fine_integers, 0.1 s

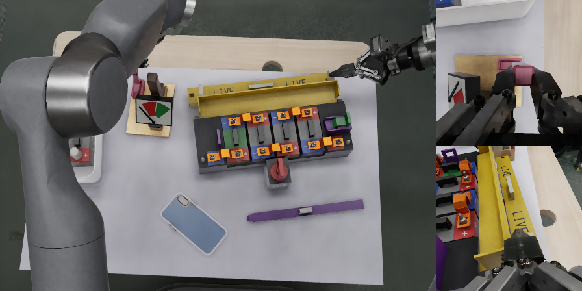R 586 -190 103, -6 85 -52, 100 7 -1, 0. L 577 248 138, 1 31 -95, 100 -5 -1, 16. Camera 108 43 1230, 26 1 -97, 4 -100 0
58585,-18997,10286,-15360,-16391,-8580,0,57747,24776,13847,-21061,-19983,-3256,1577

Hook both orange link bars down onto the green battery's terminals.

58599,-19000,10289,-15359,-16407,-8573,0,57861,24852,13699,-21066,-19959,-3314,0
